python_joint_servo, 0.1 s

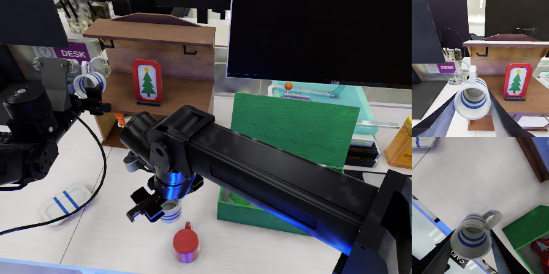R joints 58 126 116 -66 2 7, 266 105 108, 15 20 -97, 76 -64 -1, 54. L joints 5 89 45 38 7 0, 471 323 222, 99 -4 -10, -3 -100 1, 54. Camera -17 -6 607, 68 8 -72, 12 -99 0
right.servo_j([1.008, 2.203, 2.032, -1.147, 0.038, 0.130])
right.gripper.move(0.054)
left.servo_j([0.082, 1.559, 0.788, 0.670, 0.125, 0.002])
left.gripper.move(0.054)

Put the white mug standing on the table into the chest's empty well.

right.servo_j([0.949, 2.155, 2.047, -1.201, 0.030, 0.086])
right.gripper.move(0.043)
left.servo_j([0.048, 1.506, 0.766, 0.553, 0.088, 0.001])
left.gripper.move(0.043)
